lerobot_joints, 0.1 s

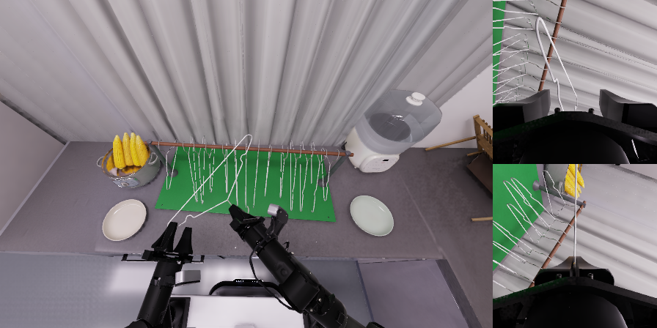R joints 54 82 -99 -23 38 91, 290 25 404, 75 62 -24, -6 43 90, 2. L joints -67 50 -53 86 58 -10, 248 180 360, 99 -16 5, 1 33 94, 60. Camera 150 -9 865, 53 0 -85, 0 -100 0
{"right_j1.pos": 54.4, "right_j2.pos": 82.1, "right_j3.pos": -99.1, "right_j4.pos": -22.8, "right_j5.pos": 38.2, "right_j6.pos": 90.8, "right_grip.pos": 3, "left_j1.pos": -67.3, "left_j2.pos": 50.4, "left_j3.pos": -53.1, "left_j4.pos": 85.8, "left_j5.pos": 58.1, "left_j6.pos": -10.3, "left_grip.pos": 70}

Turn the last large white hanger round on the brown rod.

{"right_j1.pos": 53.8, "right_j2.pos": 81.8, "right_j3.pos": -99.2, "right_j4.pos": -21.6, "right_j5.pos": 37.9, "right_j6.pos": 97.6, "right_grip.pos": 0, "left_j1.pos": -63.6, "left_j2.pos": 52.4, "left_j3.pos": -54.3, "left_j4.pos": 84.8, "left_j5.pos": 55.4, "left_j6.pos": -11.4, "left_grip.pos": 70}
